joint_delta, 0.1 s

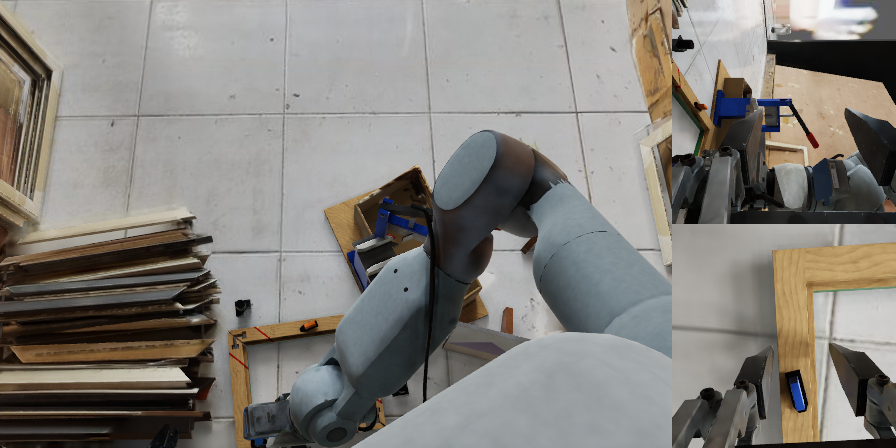R joints -9 77 -97 89 84 -27 32, 226 62 33, 10 25 -96, 93 -37 1, 43. L joints 87 -43 -3 -75 -98 22 62, 281 191 223, 62 -78 0, 0 0 100, 59. Camera 105 27 1190, 32 -18 -93, -50 -87 0

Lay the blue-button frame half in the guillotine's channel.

R494506498488496504495499 L500500500500500500500501
